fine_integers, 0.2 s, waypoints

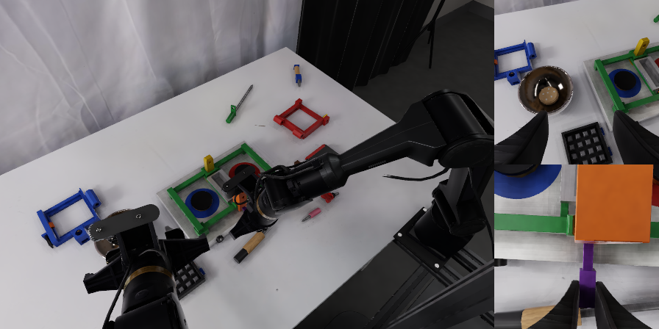R 264 5 42, 32 0 -95, 4 -100 2, 13. L 261 224 228, 74 -19 -64, -27 -96 -2, 54. Camera 0 227 697, 49 -37 -79, -60 -80 0
26390,467,4172,30862,723,5134,1278,26057,22378,22834,27325,-3913,12888,5445

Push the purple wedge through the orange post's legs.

26500,497,4174,30908,608,5102,0,26051,22389,22808,27350,-3905,12883,5339
